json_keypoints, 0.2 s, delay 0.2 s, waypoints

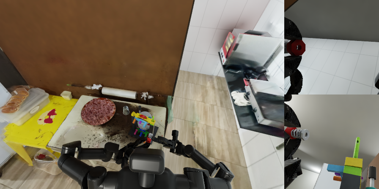R 320 -71 273, 6 81 58, 32 53 -78, 64. L 273 -9 320, 28 -79 54, -29 -61 -74, 31. Camera -121 26 1207, 68 1 -73, 4 -100 2
{"right": {"points": [312.6, -168.3, 204.0, 306.9, -92.8, 306.1, 333.7, -48.5, 240.5]}, "left": {"points": [240.3, 86.6, 255.4, 265.8, -24.3, 301.5, 280.9, 6.9, 339.5]}}

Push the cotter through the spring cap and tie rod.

{"right": {"points": [309.6, -176.7, 203.2, 307.7, -94.4, 300.0, 336.2, -55.7, 231.6]}, "left": {"points": [250.0, 89.7, 272.3, 279.3, -14.9, 324.2, 286.1, -3.6, 339.3]}}
